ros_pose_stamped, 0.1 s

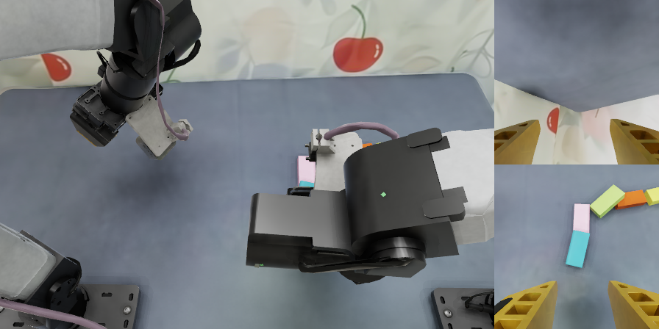R 122 -43 111, 63 -2 -77, 0 -100 2, 44. L 264 269 126, 27 47 -84, -86 50 0, 61. Camera -101 58 537, 56 0 -83, 1 -100 1
right_pose: {position: {x: 0.1219, y: -0.0435, z: 0.1114}, orientation: {x: 0.942, y: 0.003, z: 0.336, w: 0.010}}
right_gripper: {position: 0.0439}
left_pose: {position: {x: 0.2643, y: 0.2690, z: 0.1256}, orientation: {x: -0.477, y: 0.831, z: 0.143, w: 0.246}}
left_gripper: {position: 0.0612}

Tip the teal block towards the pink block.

right_pose: {position: {x: 0.1208, y: -0.0382, z: 0.1182}, orientation: {x: 0.939, y: -0.001, z: 0.344, w: -0.001}}
right_gripper: {position: 0.0449}
left_pose: {position: {x: 0.2645, y: 0.2691, z: 0.1256}, orientation: {x: -0.477, y: 0.831, z: 0.144, w: 0.246}}
left_gripper: {position: 0.0613}
